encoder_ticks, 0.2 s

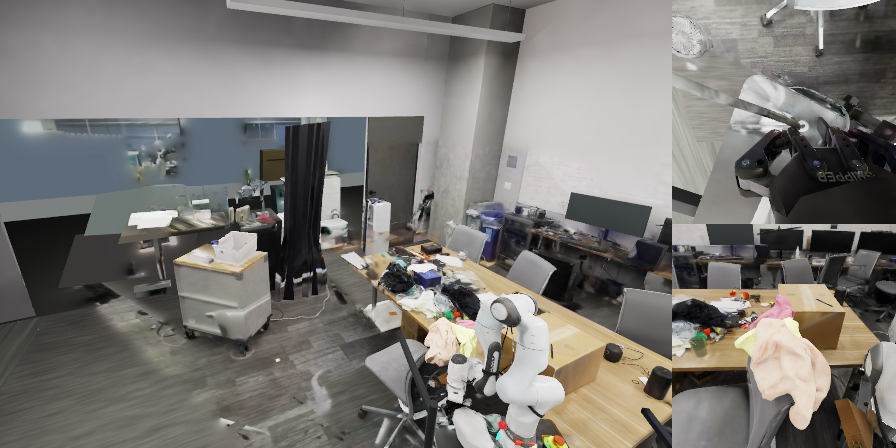R joints 6 14 29 -167 -69 172 -106, 163 229 101, -2 -1 -100, 50 -87 0, 36. Camera -1091 672 1526, 94 10 -33, 11 -99 0
2115,2211,2383,153,1266,4006,843,36

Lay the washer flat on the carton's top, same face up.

2105,2191,2393,137,1286,4025,826,35
